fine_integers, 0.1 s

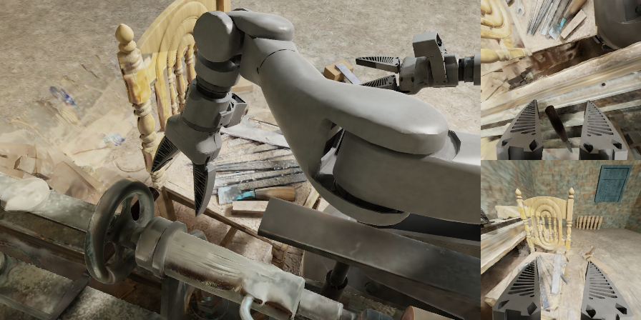R 338 -274 287, 93 -3 -36, -3 -100 1, 119. L 597 216 310, 25 25 -93, -90 42 -13, 119. Camera 316 634 981, 22 -60 -77, -94 -34 0
33802,-27395,28695,25738,-279,17577,11923,59736,21615,30985,-15202,23334,1061,11914

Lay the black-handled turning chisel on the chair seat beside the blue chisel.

33802,-27395,28695,25738,-279,17577,11923,62289,27299,32343,-16342,20582,2625,11914
